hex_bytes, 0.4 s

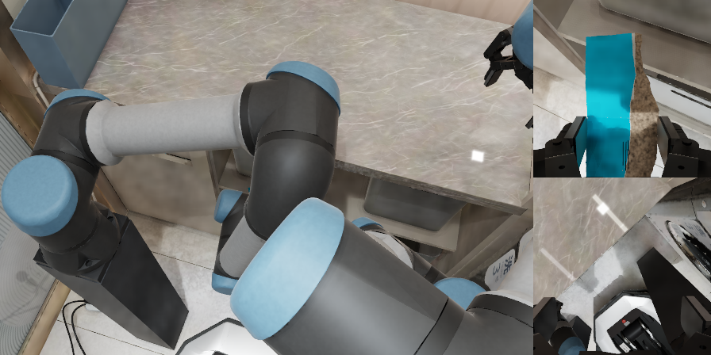R 377 633 456, 0 100 -2, 50 -2 -86, 85. L -10 1250 537, -21 86 46, 98 16 14, 48. Camera 947, 0 89 46, 100 0 0

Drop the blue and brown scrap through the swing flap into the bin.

80080080080080080000384C6D682987D82B77CE81
